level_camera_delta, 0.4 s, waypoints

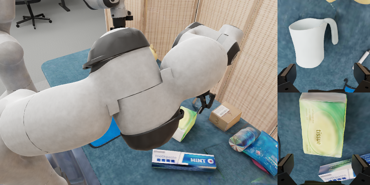R 208 558 562, -36 91 -22, 77 15 -62, 85. L -105 542 1084, 7 97 -25, 81 -20 -55, 84. Camera 698, 0 65 76, 100 0 0

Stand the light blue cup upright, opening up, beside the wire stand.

R523522531504501498500 L480526513492495500501
